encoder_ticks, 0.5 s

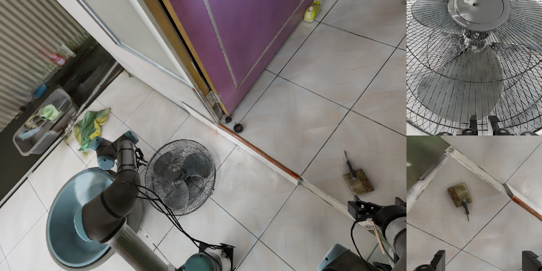R joints 59 -146 115 -84 -75 -28, 263 -228 590, 49 1 -87, -1 100 1, 88. L joints 129 -42 73 -102 -104 -33, 469 782 148, -9 -38 -92, -97 26 -1, 15. Camera 152 -11 1350, 35 32 -88, 10 -95 -31
2720,391,3353,1087,1193,1730,88,3520,1568,2876,885,869,1673,15

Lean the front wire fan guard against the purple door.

2720,391,3353,1087,1193,1730,88,3519,1572,2897,860,867,1667,11
